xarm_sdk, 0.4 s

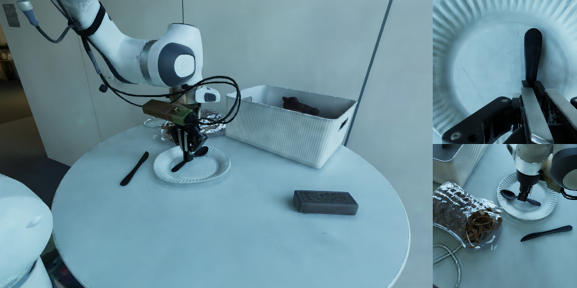R 448 -52 25, 0 0 -100, 22 97 0, 10. Camera -59 -349 354, 83 34 -44, 39 -92 3
arm.set_servo_cartesian([448.4, -51.5, 24.9, -179.9, 0.0, 167.1])
arm.set_gripper_position(101)

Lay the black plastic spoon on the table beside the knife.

arm.set_servo_cartesian([450.4, -52.6, 61.3, -180.0, -0.1, 167.1])
arm.set_gripper_position(0)
